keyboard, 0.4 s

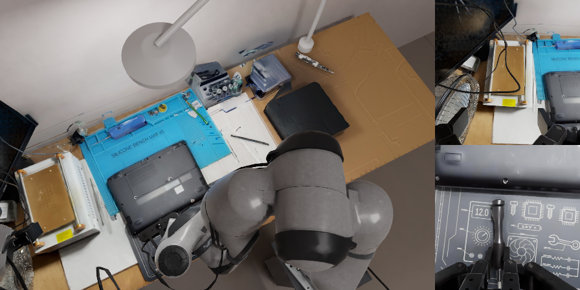R -140 1185 91, -12 98 17, 84 1 54, 16. L -452 832 87, -19 89 41, 90 -2 44, 88. Camera 1201, 0 94 34, 100 0 0

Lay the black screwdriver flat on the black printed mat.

R> x11
